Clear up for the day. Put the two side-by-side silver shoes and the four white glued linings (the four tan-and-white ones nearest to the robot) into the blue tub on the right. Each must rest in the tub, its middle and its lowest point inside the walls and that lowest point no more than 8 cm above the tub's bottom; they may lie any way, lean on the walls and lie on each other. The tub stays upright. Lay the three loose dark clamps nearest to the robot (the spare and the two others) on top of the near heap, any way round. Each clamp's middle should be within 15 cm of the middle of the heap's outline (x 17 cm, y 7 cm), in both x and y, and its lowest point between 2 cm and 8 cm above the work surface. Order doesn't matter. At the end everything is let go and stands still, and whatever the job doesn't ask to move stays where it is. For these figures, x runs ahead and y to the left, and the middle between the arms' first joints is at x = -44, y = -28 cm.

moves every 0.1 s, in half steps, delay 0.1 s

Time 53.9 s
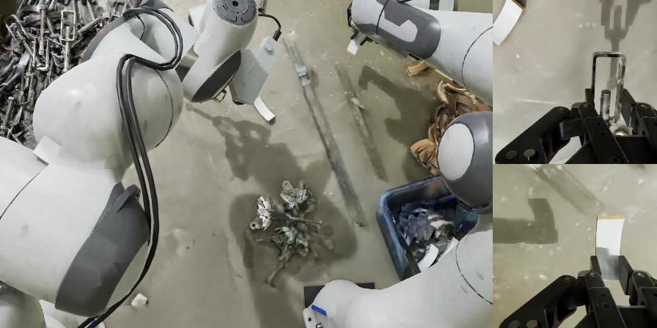C573 R623732384502600501413501548023e614609279 L521729351499600503446501416031e474603261

R591438317495486503490 L379466527492604499490
R589442321497484504490 L389478526492606497490
R588448325500482502490 L386484532492608497490
R587450331502482502490 L377486537492608497490
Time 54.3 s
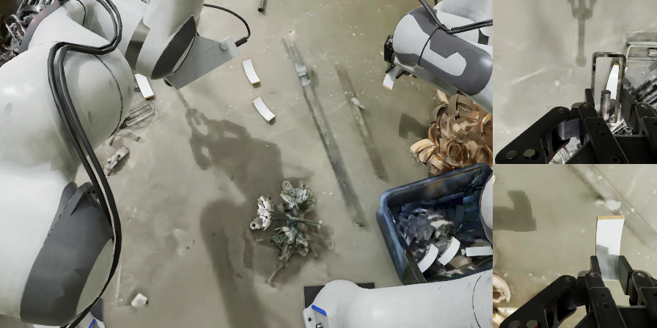C573 R639724358501600498410502543023e616597260 L500725357498600502411499455031e466600258

R587454333504482503490 L362492545492588497490
R590458337506482501490 L353496551493566495490
R594462338506482499490 L363512555493540495490
R598466340504482499490 L375526557493522495490
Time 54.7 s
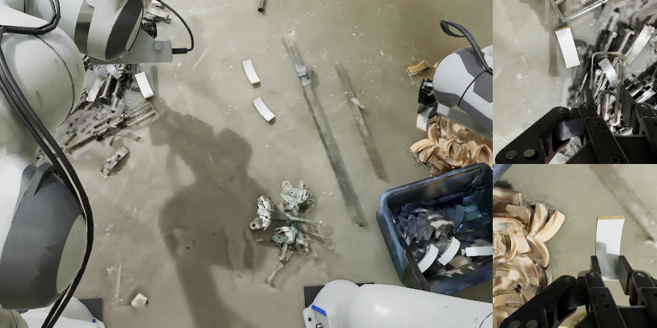C573 R654719333499600498407500538023e616592240 L475724363497600502401497490031e460601260

R600470341505482497490 L420564547493512493490
R602472343503484496490 L460596537493508493490
R602478343503486496490 L496604530495506493490
R602480341503488496490 L512598528497506493490
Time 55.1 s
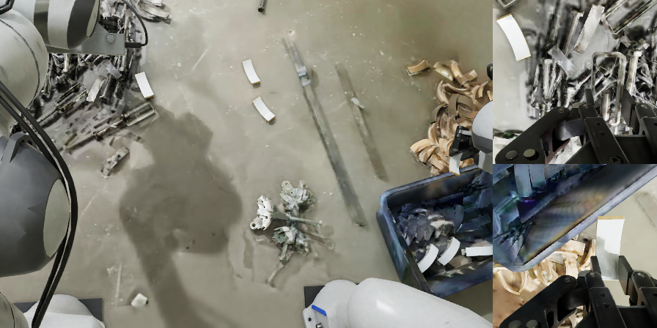C573 R667717311499600499406499533023e615591225 L463731365497600501400497493031e456603264

R588508365501492496490 L514574528499504494490
R573532389501494496490 L510552530499504496490
R548578432499494496490 L508530529
R535618467499494496490 L506516527
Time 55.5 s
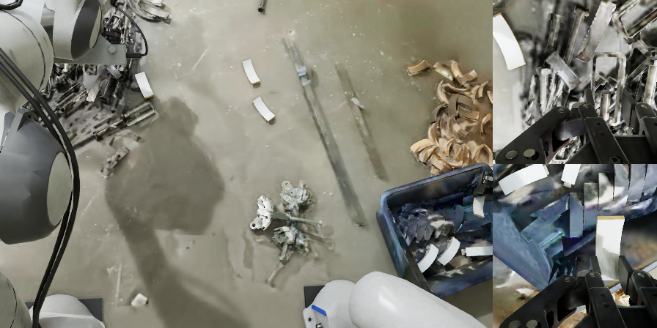C573 R679721289499600501405498532023e614591217 L464742366499600499400499494031e456607270

R526622488497494495490 L504510525
R527616498495494495490 L505510523
R525586506494494497490 L505510523
R529562512496496497490 L505510521
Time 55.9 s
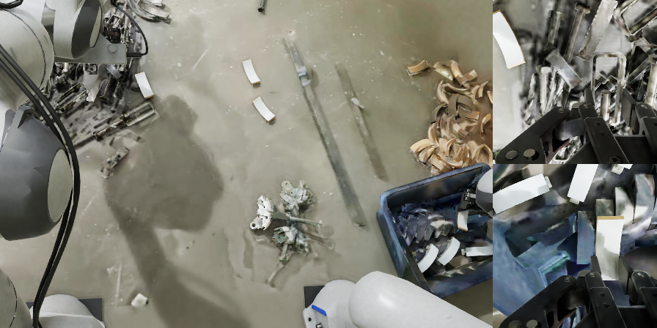C573 R679737286499600501405499530023e619591226 L464742366499600499400499494031e456608271

R529536512 L505510519
R531516513 L504510513
R530504514 L503506507
R530498514
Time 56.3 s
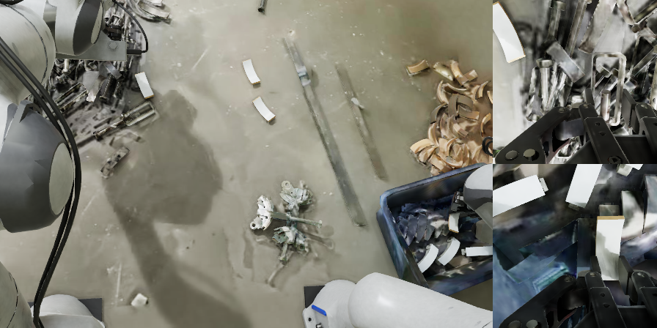C573 R679742286499600500405499530023e623592233 L465743369499600500400499496031e456609273

R528496516
R528496514 L501496496
R525498512 L501496494
R515502508 L501496494
